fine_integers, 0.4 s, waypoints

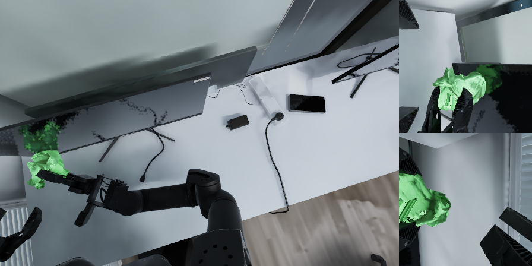R 357 270 181, 56 82 9, -5 -7 100, 64. L 271 336 197, 80 -21 -56, -25 -97 1, 108. Camera 198 -231 871, 20 -7 -98, -28 -96 1
35750,27046,18125,5534,17864,19463,6365,27074,33593,19651,26520,-3311,13984,10800

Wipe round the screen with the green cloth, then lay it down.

35994,26981,15934,5571,18022,19399,2498,27074,33593,19652,26520,-3311,13984,10800
